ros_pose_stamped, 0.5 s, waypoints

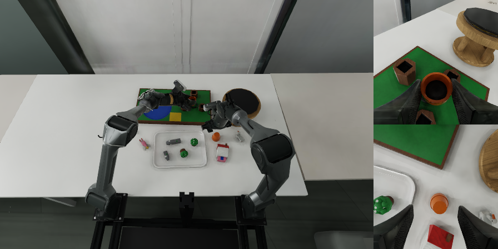R 337 -164 92, 18 5 -98, 31 -95 1, 65. L 507 -47 94, 39 -78 -49, -84 -52 16, 43. Camera -137 -21 907, 52 0 -86, 0 -100 0
right_pose: {position: {x: 0.3372, y: -0.1639, z: 0.0924}, orientation: {x: -0.983, y: -0.156, z: -0.094, w: 0.011}}
right_gripper: {position: 0.0648}
left_pose: {position: {x: 0.5072, y: -0.0472, z: 0.0935}, orientation: {x: 0.774, y: -0.383, z: 0.402, w: 0.304}}
left_gripper: {position: 0.0428}

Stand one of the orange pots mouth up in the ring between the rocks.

right_pose: {position: {x: 0.3301, y: -0.1737, z: 0.0689}, orientation: {x: -0.978, y: -0.211, z: -0.008, w: 0.003}}
right_gripper: {position: 0.0655}
left_pose: {position: {x: 0.5180, y: -0.0528, z: 0.0808}, orientation: {x: 0.746, y: -0.437, z: 0.431, w: 0.259}}
left_gripper: {position: 0.0293}
